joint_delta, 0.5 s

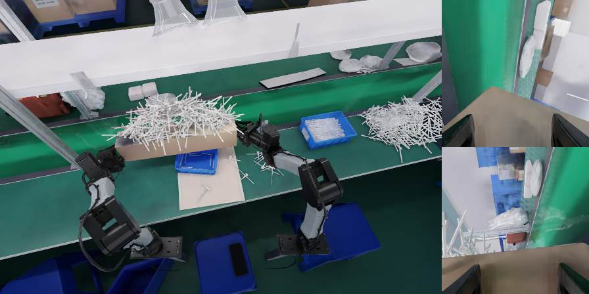R joints 21 110 62 39 -26 90, 480 -47 190, 67 73 -13, -14 -6 -99, 55. L joints 39 84 48 3 33 -83, 376 494 166, 89 2 -45, 44 21 87, 55. Camera -102 36 963, 53 -1 -85, -2 -100 0

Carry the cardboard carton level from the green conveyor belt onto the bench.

R752448473592685526499 L760570641162846845499
